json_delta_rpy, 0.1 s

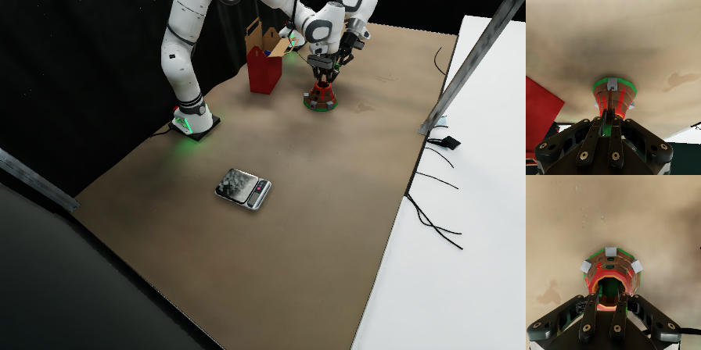R 452 -23 104, 0 0 -100, -100 7 0, 37. L 463 83 145, -11 -61 -78, 99 -10 -6, 15. Camera 811 -1087 771, -37 48 -80, 84 54 -6

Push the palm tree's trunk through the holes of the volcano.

{"right": {"grip": 0.86}, "left": {"position": {"x": 0.4, "y": 1.3, "z": 1.1}, "grip": 0.00}}
